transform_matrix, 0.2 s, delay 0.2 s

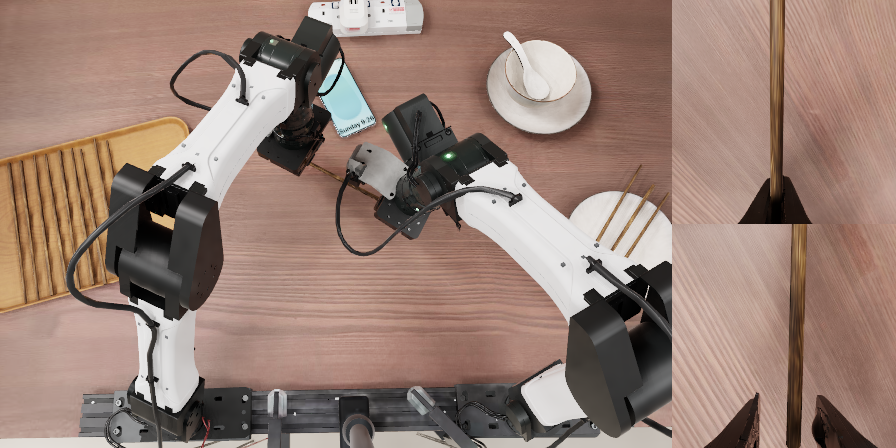R 288 -56 96, 14 27 -95, 87 -50 -2, 23. L 371 79 93, -2 0 -100, 87 -50 -2, 4. Camera 16 18 889, 30 1 -95, -1 -100 -1
right matrix: 0.480 0.866 0.139 0.288 0.823 -0.500 0.270 -0.056 0.303 -0.015 -0.953 0.096; gripper: 0.023
left matrix: 0.498 0.867 -0.024 0.371 0.867 -0.499 -0.004 0.079 -0.015 -0.018 -1.000 0.093; gripper: 0.004

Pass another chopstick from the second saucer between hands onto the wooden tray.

right matrix: 0.626 0.754 0.199 0.267 0.715 -0.657 0.240 -0.109 0.312 -0.008 -0.950 0.115; gripper: 0.024
left matrix: 0.542 0.840 -0.017 0.389 0.840 -0.542 -0.004 0.128 -0.012 -0.012 -1.000 0.091; gripper: 0.000
